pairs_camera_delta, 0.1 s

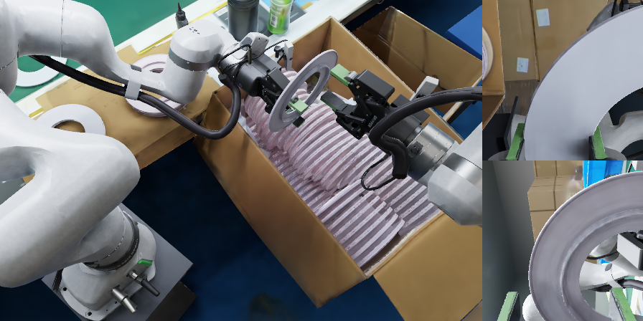R 162 -139 668, -71 -64 28, -2 42 91, 72. L 127 -100 803, 69 64 -34, -3 -44 -90, 49. Camera 863, 0 -42 -91

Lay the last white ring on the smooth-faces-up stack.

R: position x=+32 y=+37 z=-21 rotation rx=+0.1 ry=+0.8 rz=-1.6 grip=+1 | L: position x=-46 y=-15 z=+4 rotation rx=+3.9 ry=-4.3 rz=+2.5 grip=-39
